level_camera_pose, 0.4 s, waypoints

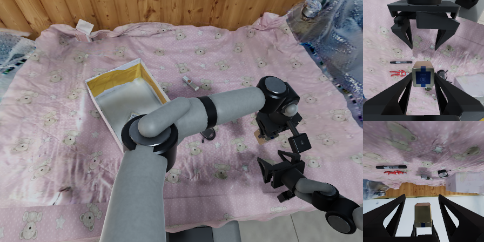R 328 729 235, -29 55 78, -94 0 -34, 73. L 305 649 288, 9 99 -9, -93 5 -37, 47. Camera 856, 5 90 44, 100 -6 0
R582682309471555578406500466073 L576662322509599491407505463047

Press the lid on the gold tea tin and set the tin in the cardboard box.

R585680303473554579406500467075 L552659334515599496435507424034
